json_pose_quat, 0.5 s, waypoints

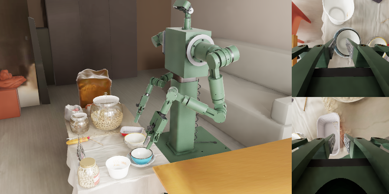R 331 -242 83, 46 13 -88, -43 -83 -35, 25. L 428 270 164, 35 -17 -92, 7 -98 21, 31. Base. Camera 909 1573 976, -32 -88 -34, -94 34 0
{"right": {"position": [0.331, -0.242, 0.083], "rotation": [0.127, -0.934, 0.259, -0.210], "gripper": 0.025}, "left": {"position": [0.428, 0.270, 0.164], "rotation": [0.096, 0.978, 0.052, 0.176], "gripper": 0.031}, "base": [0.000, 0.000, 0.000]}

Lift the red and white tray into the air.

{"right": {"position": [0.357, -0.231, 0.029], "rotation": [0.130, -0.933, 0.263, -0.209], "gripper": 0.024}, "left": {"gripper": 0.032}}
